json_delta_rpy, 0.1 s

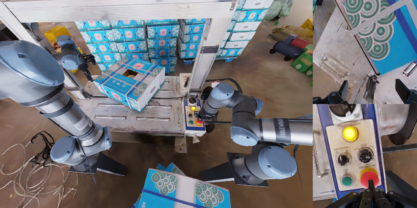R 257 -245 97, 9 0 -100, -13 -99 -1, 0. L 548 597 193, 16 11 -98, -80 -57 -19, 87. Camera -115 3 757, 59 7 -80, 7 -100 -4

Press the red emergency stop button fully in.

{"right": {"position": {"x": -0.3, "y": -0.1, "z": -1.4}}}
